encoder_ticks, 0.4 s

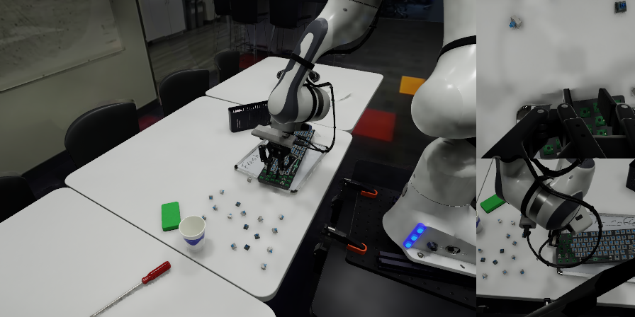R joints -49 32 25 -144 5 168 61, 414 -100 84, 3 29 -96, 100 -6 1, 34. Camera 154 567 689, 41 -68 -60, -87 -50 -2
1496,2412,2336,415,2107,3954,2742,34

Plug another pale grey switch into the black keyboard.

1683,2387,2289,379,2154,4032,2933,34
